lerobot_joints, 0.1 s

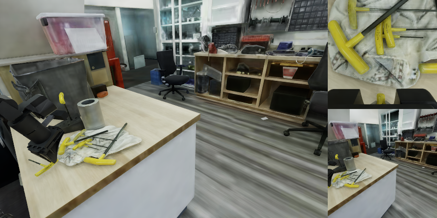R joints -10 112 76 -34 -7 -17, 395 -60 48, 37 6 -93, 14 -99 0, 13. Camera 186 -645 442, 80 41 -44, 43 -90 -7
{"j1.pos": -9.6, "j2.pos": 111.7, "j3.pos": 76.3, "j4.pos": -34.0, "j5.pos": -6.5, "j6.pos": -16.6, "grip.pos": 17}

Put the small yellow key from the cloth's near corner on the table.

{"j1.pos": -7.3, "j2.pos": 106.6, "j3.pos": 67.8, "j4.pos": -28.4, "j5.pos": -4.1, "j6.pos": -13.5, "grip.pos": 0}
